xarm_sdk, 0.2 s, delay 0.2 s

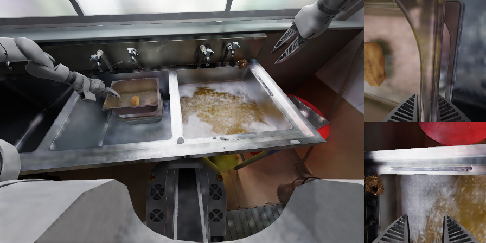R 565 -402 193, 32 3 -95, -94 -9 -32, 49. L 588 464 -83, 37 -32 -87, -11 92 -39, 23. Base. Head 0 57. Camera 44 25 449, 55 0 -84, 0 -100 0
right.set_servo_cartesian([565.1, -402.2, 192.8, -161.3, 0.2, -84.6])
right.set_gripper_position(345)
left.set_servo_cartesian([588.1, 464.0, -83.1, -156.1, 18.0, -165.6])
left.set_gripper_position(161)
base.move(0.0, 0.0, 0.0)
head.move(0.0, 57.3)

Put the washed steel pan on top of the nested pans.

right.set_servo_cartesian([565.2, -402.1, 192.9, -161.2, 0.2, -84.7])
right.set_gripper_position(352)
left.set_servo_cartesian([601.3, 464.2, -89.8, -157.5, 18.0, -166.3])
left.set_gripper_position(0)
base.move(-0.1, 0.0, 0.0)
head.move(0.0, 57.2)
